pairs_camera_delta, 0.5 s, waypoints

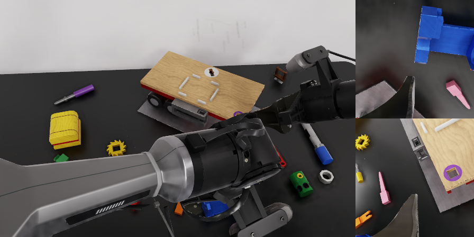R 174 -14 553, -61 11 78, 73 -30 62, 80. L 67 119 506, -1 39 92, -91 39 -17, 87. Camera 567, -3 -62 -78

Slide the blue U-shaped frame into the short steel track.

R: position x=-1 y=+0 z=+0 rotation rx=-0.5 ry=+0.5 rz=-0.1 grip=+1 | L: position x=+15 y=+6 z=+1 rotation rx=-1.2 ry=+0.6 rz=+7.6 grip=-1
